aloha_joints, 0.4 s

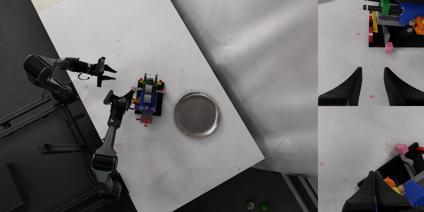R joints 53 117 -88 3 51 -65, 274 73 94, 16 23 -96, 88 41 24, 0. L joints 23 90 -14 71 -50 -23, 281 241 89, 69 -48 -54, -57 -82 0, 33. Camera 310 -223 1442, 8 14 -99, 88 -48 0
[0.408, 1.577, -0.240, 1.246, -0.869, -0.406, 0.33, 0.924, 2.044, -1.533, 0.049, 0.890, -1.136, 0.00]

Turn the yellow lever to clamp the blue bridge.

[0.408, 1.577, -0.240, 1.246, -0.869, -0.406, 0.34, 0.880, 2.018, -1.472, 0.076, 0.878, -1.176, 0.00]
